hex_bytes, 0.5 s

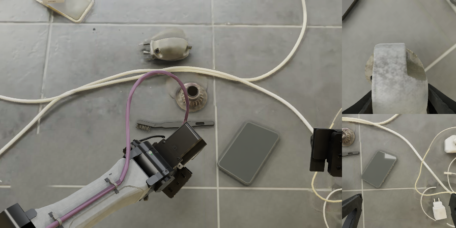R 288 637 157, 3 89 46, 100 -1 -5, 90. L -5 873 151, 13 98 15, 74 1 -68, 43. Camera 949, 0 95 31, 100 0 0

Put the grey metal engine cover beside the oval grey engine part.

8008008008008008000007FA7FF81B7F47F17FDFFF
